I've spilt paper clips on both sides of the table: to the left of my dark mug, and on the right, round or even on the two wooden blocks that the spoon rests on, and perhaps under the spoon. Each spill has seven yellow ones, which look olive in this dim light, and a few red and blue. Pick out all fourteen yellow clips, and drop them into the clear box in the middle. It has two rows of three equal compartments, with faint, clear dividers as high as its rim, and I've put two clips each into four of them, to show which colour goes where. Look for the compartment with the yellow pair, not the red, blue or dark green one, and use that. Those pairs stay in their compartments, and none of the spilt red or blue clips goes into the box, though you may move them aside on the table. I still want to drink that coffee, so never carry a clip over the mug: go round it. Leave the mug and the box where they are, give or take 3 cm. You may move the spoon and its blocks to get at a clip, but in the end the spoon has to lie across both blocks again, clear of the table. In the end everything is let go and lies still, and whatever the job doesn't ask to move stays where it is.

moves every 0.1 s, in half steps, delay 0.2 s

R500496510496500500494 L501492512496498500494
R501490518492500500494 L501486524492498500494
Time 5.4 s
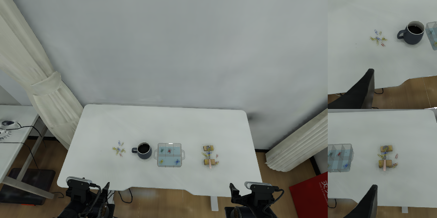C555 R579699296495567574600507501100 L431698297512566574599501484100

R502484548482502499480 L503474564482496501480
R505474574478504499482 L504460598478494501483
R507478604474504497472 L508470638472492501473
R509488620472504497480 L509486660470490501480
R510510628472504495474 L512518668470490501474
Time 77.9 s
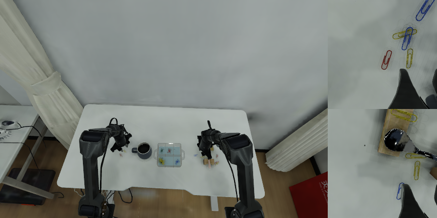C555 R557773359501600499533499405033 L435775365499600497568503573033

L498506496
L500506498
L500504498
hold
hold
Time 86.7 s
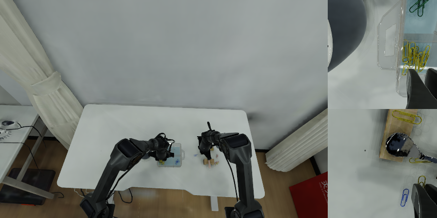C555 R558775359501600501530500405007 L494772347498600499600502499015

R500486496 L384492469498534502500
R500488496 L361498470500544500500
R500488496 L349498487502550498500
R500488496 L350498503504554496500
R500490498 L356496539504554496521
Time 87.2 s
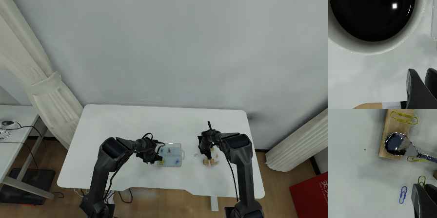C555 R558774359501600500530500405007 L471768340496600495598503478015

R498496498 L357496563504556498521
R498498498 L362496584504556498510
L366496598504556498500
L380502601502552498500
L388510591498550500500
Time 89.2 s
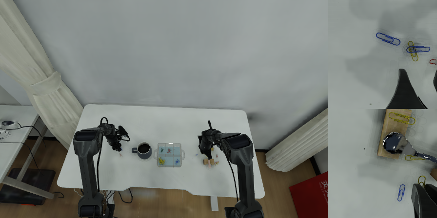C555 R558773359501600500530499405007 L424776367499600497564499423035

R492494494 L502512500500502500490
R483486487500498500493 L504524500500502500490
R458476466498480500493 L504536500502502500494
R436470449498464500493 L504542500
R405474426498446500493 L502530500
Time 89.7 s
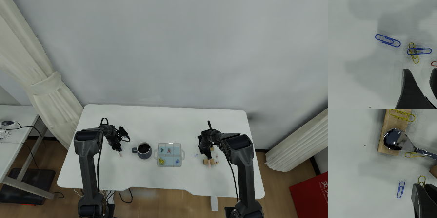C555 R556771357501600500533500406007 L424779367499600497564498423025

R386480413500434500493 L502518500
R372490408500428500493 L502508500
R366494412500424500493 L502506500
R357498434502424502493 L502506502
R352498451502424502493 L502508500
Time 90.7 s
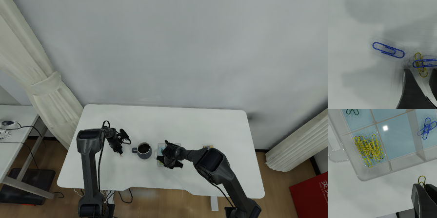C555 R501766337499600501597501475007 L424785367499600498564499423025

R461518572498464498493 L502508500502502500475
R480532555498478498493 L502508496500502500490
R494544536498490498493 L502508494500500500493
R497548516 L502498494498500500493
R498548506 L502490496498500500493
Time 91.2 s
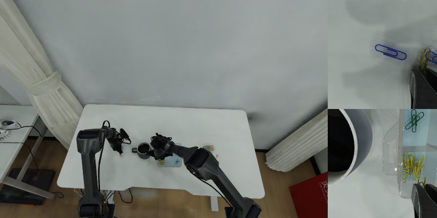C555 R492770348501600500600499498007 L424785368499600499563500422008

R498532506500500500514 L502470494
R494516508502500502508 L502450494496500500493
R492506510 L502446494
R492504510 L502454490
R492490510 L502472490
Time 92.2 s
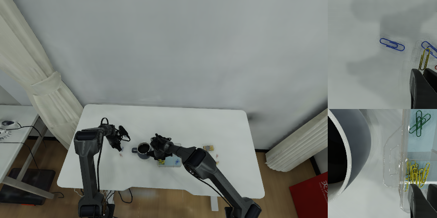C555 R492771349501600499600499498015 L424777369499600499563500423008

R629490520501504488500 L502494490
R653496529503502486500 L502496492
R668496534505502484500 L502498496
R672496536507502484500
R672496534507500484500
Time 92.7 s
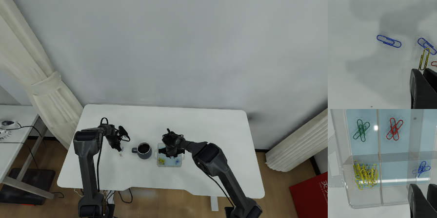C555 R517767351509600497599491495015 L424776368499600498563499423007

R672498534507500484500
R662498533505500484500
R651498529505500486500
R615508523506498490500
R583520518504498496500
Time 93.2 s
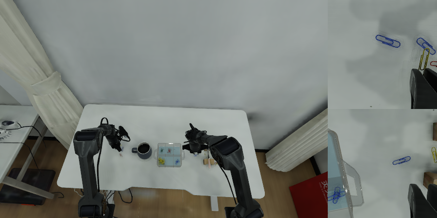C555 R552766357520598499598480492015 L424776368499600498563499422007

R545532512
R518540505
R506534500
R504522498
R504512498
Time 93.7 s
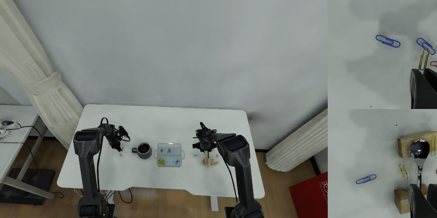C555 R562771360521598501597479492015 L424776368499600498563499422007

R504508498
R506508498
R504506498
R504506498
R502504498
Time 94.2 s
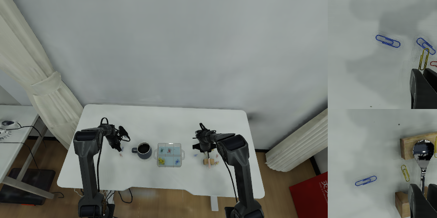C555 R562772359522598501597478493015 L424776368499600498563499422007

hold
hold
hold
R502510498500500500485 L508492490
R502522494500500498485 L513486479500498500494
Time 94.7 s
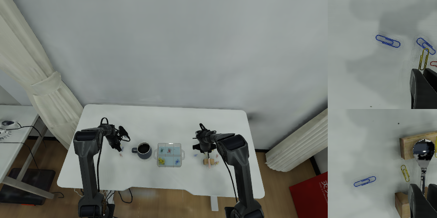C555 R562772359522598501597478493015 L424776368499600498563499422007

R502536496 L530470453500484500494
R500544498 L545458432500472500494
R496542500502498502500 L560464413502462500494
R494538504 L568474409504460500494
R494526506 L590488408504454502494
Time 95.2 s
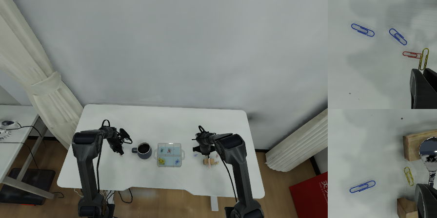C555 R563779358523597500597477493000 L431769356499600496571497430007

R496516504 L612496411504450502494
R498510504504500500500 L633500422504446502494
R496510506 L643500433504444500494
R496512504 L651500465504444500494
R496514502 L654500489504444500494
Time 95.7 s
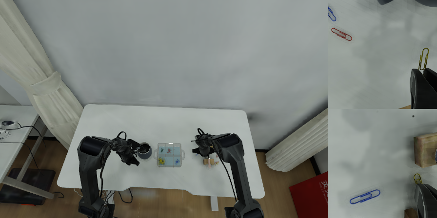C555 R563783358522597502597478493000 L455767336498600495591500458007

R496508502 L654502531504444500494
R496508502 L647506553500444502494
R490508500 L623510561500452502494
R486508501 L599514558498460502494
R476508501 L560530537498476502494
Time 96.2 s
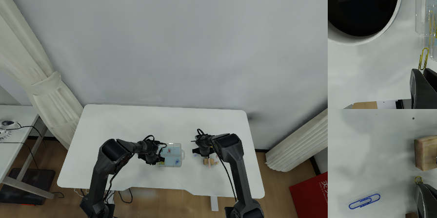C555 R563784358522597503597478492000 L487767342499600500600501492007

R468508501 L533546523496486504494
R460508502 L512552509498494504494
R456506500 L504552504
R462506498 L502536504500498500514
R470508495 L504520506502500500508
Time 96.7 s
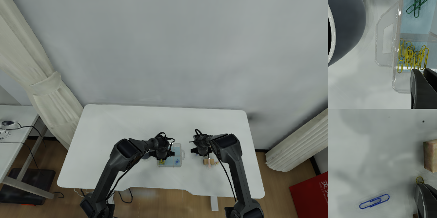C555 R559784360523597504597478494000 L494774346497600497600503503007

R480508495 L506510510
R486506495 L506508510
R488494495 L506494510
R490482494 L506482510
R490456494 L498464506
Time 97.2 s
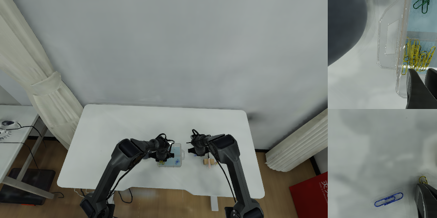C555 R557784360522597504597478494000 L494776346496600496600504503015

R492428496 L494448506
R492416496493482518530 L458448494
R490420496488464537530 L423458481502502502500
R496436500486456539520 L379466473504504502507
R498450510491456532500 L357466474506504500507
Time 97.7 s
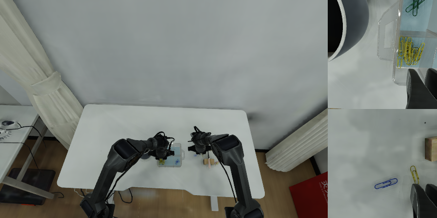C555 R555773359515599502599485500027 L491767344497600498600503503015

R497480516495456520500 L345462489510508500516
R499506516498456510500 L342460499510508500513
R497520514500468506500 L340460513510510500517
R494528510500480504500 L339460523510510500512
R492518510502492504500 L355466527510510500511
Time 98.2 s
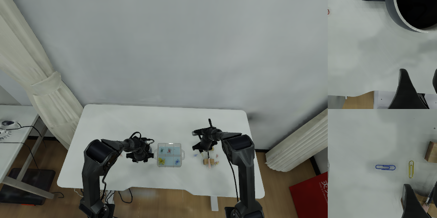C555 R557771359501600497596500529029 L460759341498600501600502502039

R491504514 L373470524508510500506
R491496516 L411478516506506500500
R491494514 L438486509504504500500
R491494514 L468494501
R491494514 L484498497
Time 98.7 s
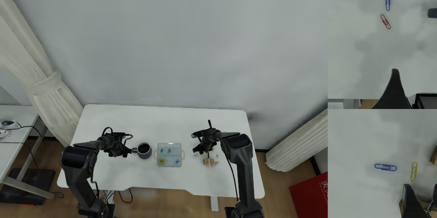C555 R557774359501600496595500532029 L436753346499600506600501496050

R492496510 L492500494
R496498506 L494500494
L496500496
L496500496
L496500498
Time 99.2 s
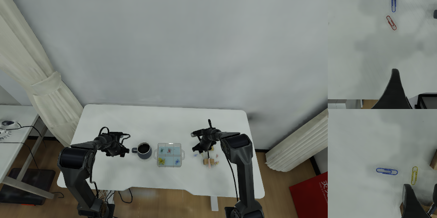C555 R556773361499600498595501532029 L435752346499600506600501496050

hold
hold
hold
hold
hold
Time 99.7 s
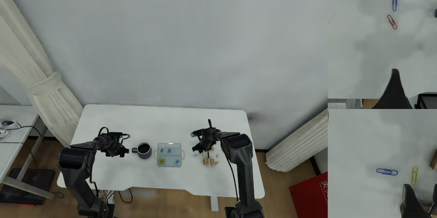C555 R556773361499600498595501532029 L434752346499600506600501496050

R502510500500500500492
R506522500500500500492
R506534500500500500495
R504542500
R502540500502502500500
R500536502
R500526502
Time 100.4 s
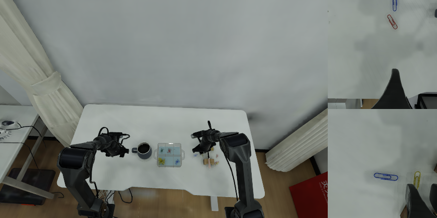C555 R557780360499600498595501532022 L434752346499600506600501496050

R500518500
R500512500
R500510502502500500500
R500514500
R500518500
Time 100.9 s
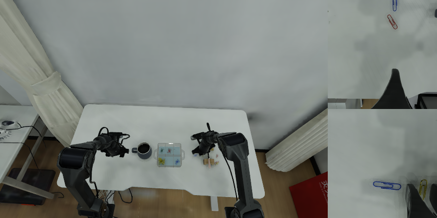C555 R556783361499600499595501532022 L434752346499600506600501496050

R502514498
R502508498
R502508500502500500478
R502508500502502500478
R500508496500500500492
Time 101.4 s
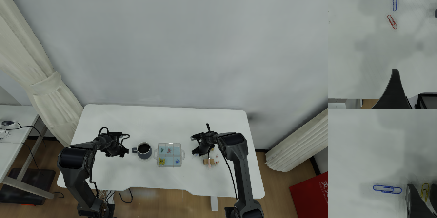C555 R557785361498600500595501532008 L434752346499600506600501496050

R500508494500500498493
R500508494500500498493
R502508494500500500493
R502500494
R502494494498498498493
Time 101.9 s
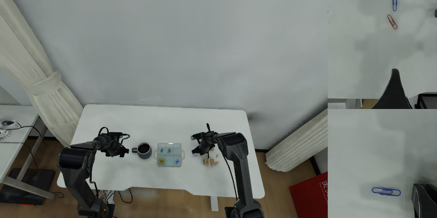C555 R556785361499600501595501531007 L434752346499600506600501496050

R500476494
R500458494496500498493
R502442494494500498493
R502432492494498498493
R502444492
R502456492
R500472492
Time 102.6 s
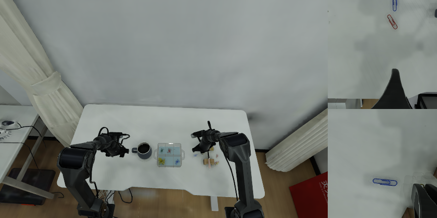C555 R556777362499600500595501531007 L434752346499600506600501496050

R502482490
R502486490
R500488490
R500488490
R500488490
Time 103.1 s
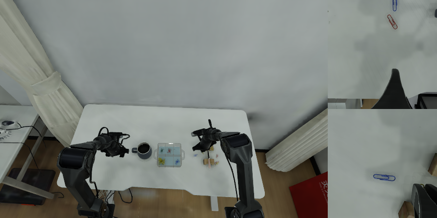C555 R556775362499600500595501531007 L434752346499600506600501496050

R502490492
R502494494
R500498496
hold
hold
